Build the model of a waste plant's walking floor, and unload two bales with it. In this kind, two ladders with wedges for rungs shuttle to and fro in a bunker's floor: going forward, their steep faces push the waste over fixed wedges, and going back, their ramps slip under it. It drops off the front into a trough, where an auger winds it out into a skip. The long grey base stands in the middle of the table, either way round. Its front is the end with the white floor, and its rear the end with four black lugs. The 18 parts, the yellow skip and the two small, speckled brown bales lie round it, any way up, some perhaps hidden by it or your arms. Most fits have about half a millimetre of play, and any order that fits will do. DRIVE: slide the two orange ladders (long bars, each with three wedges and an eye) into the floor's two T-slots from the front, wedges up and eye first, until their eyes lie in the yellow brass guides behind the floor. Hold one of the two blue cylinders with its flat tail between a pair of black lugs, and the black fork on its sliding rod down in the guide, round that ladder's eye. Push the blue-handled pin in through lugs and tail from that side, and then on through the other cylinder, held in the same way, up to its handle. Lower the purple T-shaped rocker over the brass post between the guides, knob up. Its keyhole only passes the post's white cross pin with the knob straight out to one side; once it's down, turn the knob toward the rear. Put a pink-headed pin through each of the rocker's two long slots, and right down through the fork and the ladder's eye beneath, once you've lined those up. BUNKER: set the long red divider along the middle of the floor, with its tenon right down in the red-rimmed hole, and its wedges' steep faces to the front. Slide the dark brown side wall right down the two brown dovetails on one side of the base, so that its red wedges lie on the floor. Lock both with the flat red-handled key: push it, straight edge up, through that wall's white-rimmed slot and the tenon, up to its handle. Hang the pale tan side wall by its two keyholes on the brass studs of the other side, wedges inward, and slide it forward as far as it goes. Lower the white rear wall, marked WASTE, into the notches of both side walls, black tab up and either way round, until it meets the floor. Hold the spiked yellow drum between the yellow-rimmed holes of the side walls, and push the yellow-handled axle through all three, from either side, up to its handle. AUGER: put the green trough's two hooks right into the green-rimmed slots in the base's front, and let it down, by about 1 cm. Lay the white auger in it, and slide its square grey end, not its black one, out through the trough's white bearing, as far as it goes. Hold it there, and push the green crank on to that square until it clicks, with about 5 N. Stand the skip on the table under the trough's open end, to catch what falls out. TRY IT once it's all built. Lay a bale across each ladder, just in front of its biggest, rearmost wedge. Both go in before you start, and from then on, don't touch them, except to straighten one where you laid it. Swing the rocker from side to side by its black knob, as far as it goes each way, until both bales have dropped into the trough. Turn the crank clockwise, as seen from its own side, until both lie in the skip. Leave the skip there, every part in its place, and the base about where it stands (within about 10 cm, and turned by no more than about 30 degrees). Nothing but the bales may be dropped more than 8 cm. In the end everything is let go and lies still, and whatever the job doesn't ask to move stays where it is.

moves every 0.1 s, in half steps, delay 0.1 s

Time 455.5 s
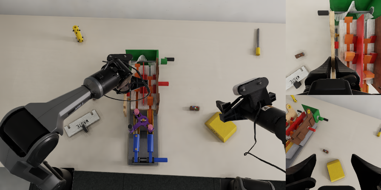C568 R563660315476574562593499537080 L481686338500596526600501498007

hold
hold
hold
hold
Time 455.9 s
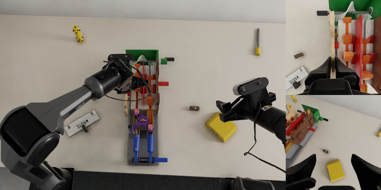C568 R563660315476574562593499537080 L481686338500596526600501498007

L500502498
L502502498500500502494
L502502496
L504500496
L504500498
L504500498500500502494
